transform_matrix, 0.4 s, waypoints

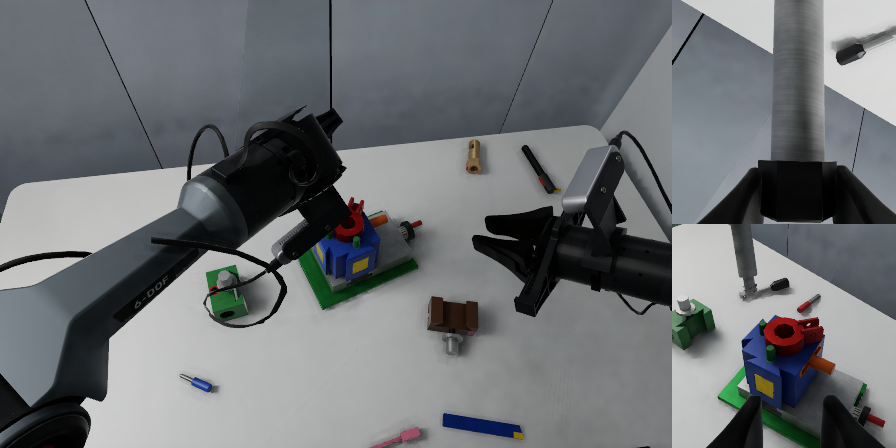R 271 -167 256, 61 66 -43, 74 -68 1, 26. L 409 70 260, 65 12 -75, -47 84 -28, 32. Camera 10 48 710, 55 -8 -83, -14 -99 0
right matrix: 0.284 0.736 0.614 0.271 0.318 -0.677 0.664 -0.167 0.905 0.006 -0.426 0.256; gripper: 0.026
left matrix: -0.595 -0.467 0.654 0.409 -0.529 0.840 0.118 0.070 -0.605 -0.276 -0.747 0.260; gripper: 0.032

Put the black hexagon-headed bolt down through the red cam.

right matrix: 0.283 0.737 0.615 0.271 0.319 -0.676 0.664 -0.167 0.905 0.008 -0.426 0.256
left matrix: -0.507 -0.070 0.859 0.397 -0.056 0.997 0.048 -0.020 -0.860 -0.023 -0.509 0.251; gripper: 0.000
